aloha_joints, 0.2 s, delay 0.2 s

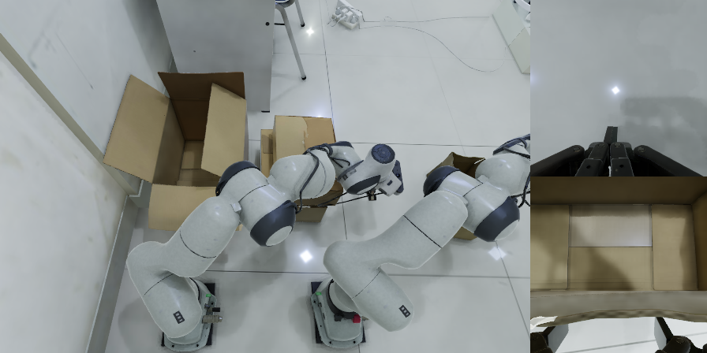R joints -49 55 -22 -67 27 107 -154, 351 -882 86, 6 21 -98, 98 -19 2, 88. L joints -53 47 -9 -83 9 142 28, 391 -425 89, 10 -21 -97, -99 4 -11, 1. Camera -116 20 1165, 47 -3 -88, -2 -100 2
[-0.920, 0.813, -0.165, -1.449, 0.165, 2.476, 0.483, 0.01, -0.862, 0.952, -0.383, -1.161, 0.472, 1.875, -2.689, 1.00]

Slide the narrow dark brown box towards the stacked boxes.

[-0.920, 0.813, -0.165, -1.449, 0.165, 2.476, 0.483, 0.00, -0.807, 0.821, -0.339, -1.390, 0.421, 1.941, -2.693, 1.00]
